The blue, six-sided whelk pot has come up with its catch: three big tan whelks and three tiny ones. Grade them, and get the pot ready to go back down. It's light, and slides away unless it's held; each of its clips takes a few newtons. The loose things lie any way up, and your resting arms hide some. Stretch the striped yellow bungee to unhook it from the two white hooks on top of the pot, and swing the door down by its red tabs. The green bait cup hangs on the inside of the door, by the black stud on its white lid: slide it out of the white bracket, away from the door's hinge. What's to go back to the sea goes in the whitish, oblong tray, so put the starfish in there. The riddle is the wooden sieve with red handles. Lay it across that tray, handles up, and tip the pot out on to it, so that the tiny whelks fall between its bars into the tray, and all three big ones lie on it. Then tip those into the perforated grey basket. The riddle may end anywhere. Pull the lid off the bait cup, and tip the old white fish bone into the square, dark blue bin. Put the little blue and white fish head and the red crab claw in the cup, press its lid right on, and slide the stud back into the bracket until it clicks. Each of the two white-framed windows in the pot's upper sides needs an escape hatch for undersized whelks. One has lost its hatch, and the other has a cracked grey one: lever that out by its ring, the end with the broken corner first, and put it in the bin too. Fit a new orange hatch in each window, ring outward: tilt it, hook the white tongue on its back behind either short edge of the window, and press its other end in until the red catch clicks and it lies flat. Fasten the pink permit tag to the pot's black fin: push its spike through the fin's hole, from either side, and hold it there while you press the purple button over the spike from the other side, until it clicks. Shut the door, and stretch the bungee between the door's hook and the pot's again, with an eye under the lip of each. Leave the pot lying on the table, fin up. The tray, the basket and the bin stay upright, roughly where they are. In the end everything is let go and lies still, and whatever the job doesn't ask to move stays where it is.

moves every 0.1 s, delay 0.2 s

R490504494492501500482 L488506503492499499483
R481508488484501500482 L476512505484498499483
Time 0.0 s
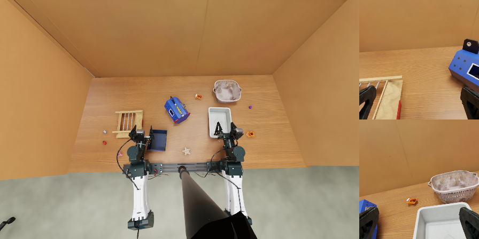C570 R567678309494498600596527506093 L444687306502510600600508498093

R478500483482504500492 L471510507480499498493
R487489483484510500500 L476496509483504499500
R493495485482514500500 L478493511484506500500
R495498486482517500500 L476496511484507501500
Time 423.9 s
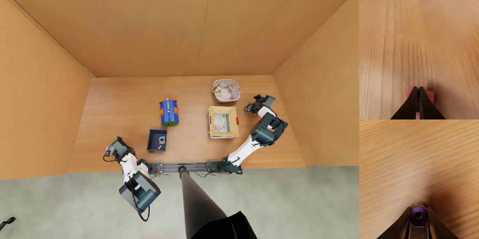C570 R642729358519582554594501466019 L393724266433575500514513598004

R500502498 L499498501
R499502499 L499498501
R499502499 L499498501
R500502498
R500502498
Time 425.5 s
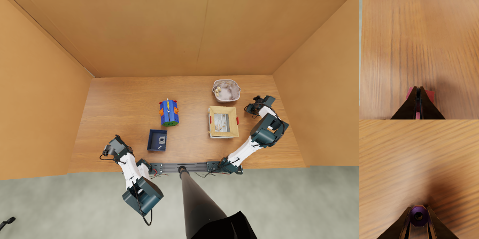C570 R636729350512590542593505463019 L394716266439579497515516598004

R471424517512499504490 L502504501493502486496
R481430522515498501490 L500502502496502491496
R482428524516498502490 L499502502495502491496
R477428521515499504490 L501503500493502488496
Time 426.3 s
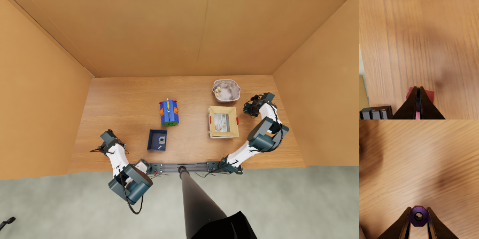C570 R623717345501593536590516458019 L395717267457590488520522595004

R481430523517497502490 L500503500495502491496
R490435528519497499490 L499503500498502495496
R484434523517498501490 L501503499497502492496
R474430518515498504490 L502503499494502488496
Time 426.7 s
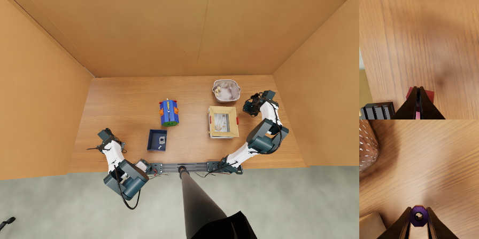C570 R618711345496593535588520457019 L395717267465592484522524595004

R477432521516498503490 L500504500495502490496
R477427523518498503490 L500504501496502490496
R471428518517499506490 L502504499495502487496
R475435518516498504490 L501504500496502490496
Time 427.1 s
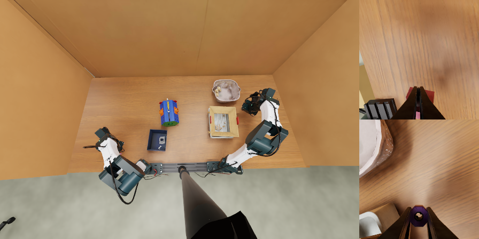C570 R612706344491594534587524456019 L395717268473594481524526594004

R471433519517498505490 L500504501497502489496
R468432516517499507490 L502504500496502487496
R460431513516499509490 L501505500495501484496
R469435515517499506490 L501506500497501489496
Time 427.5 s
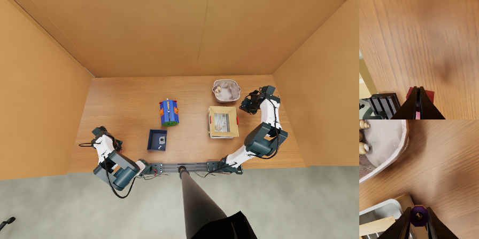C570 R604700343484593532584530454019 L395717268485596476527527592004

R467436515517499507490 L501506501498501488496
R464437511515500509490 L503506500497501486496
R455436509515500511490 L502507501497500484496
R451435509516500513490 L502508501497500483496
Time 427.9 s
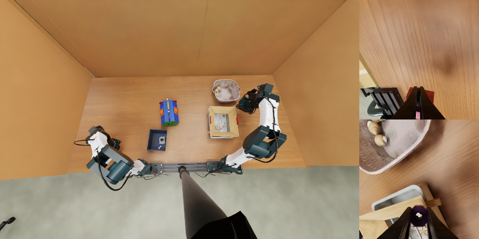C570 R594694341476592531579537452019 L395717269499596471530527591004

R450436507516500514490 L502508501498499483496
R449441504514500515490 L502508502498499482496
R447446502513500516490 L503508502498499482496
R446450499511500516490 L503509502498499482496
